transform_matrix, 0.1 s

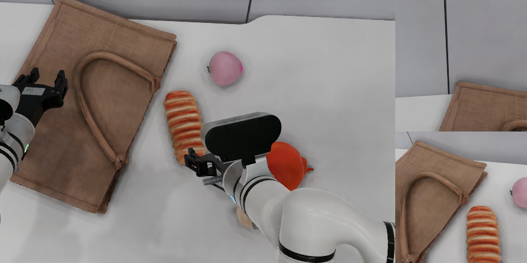R 386 -1 126, 51 28 -81, 30 -94 -14, 59. L 511 286 113, 83 -9 -54, -9 -100 3, 39. Camera 161 17 932, 30 1 -95, 3 -100 0
right matrix: 0.805 0.302 0.510 0.386 0.174 -0.943 0.284 -0.001 0.567 -0.140 -0.812 0.126; gripper: 0.059
left matrix: 0.545 -0.088 0.834 0.511 -0.024 -0.996 -0.089 0.286 0.838 0.028 -0.545 0.113; gripper: 0.039

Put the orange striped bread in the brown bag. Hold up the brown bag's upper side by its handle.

right matrix: 0.814 0.297 0.500 0.379 0.172 -0.944 0.281 0.015 0.555 -0.142 -0.819 0.117
left matrix: 0.567 -0.088 0.819 0.511 -0.039 -0.996 -0.080 0.288 0.823 0.013 -0.569 0.108; gripper: 0.038
